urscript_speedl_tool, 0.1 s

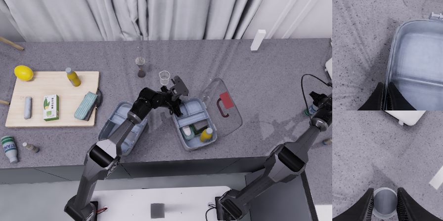R 703 897 417, 46 77 45, 70 0 -71, 24. L 92 924 422, 52 80 29, 48 0 -88, 5. Camera 1013, 3 92 38, 100 -4 0

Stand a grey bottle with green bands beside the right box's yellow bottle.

speedl(in_tool([0.018, 0.007, 0.004, 0.00, 0.06, 0.02]), a=5) # right
rq_move(255) # right
speedl(in_tool([0.000, 0.000, 0.000, 0.00, 0.00, 0.00]), a=5) # left
rq_move(255) # left
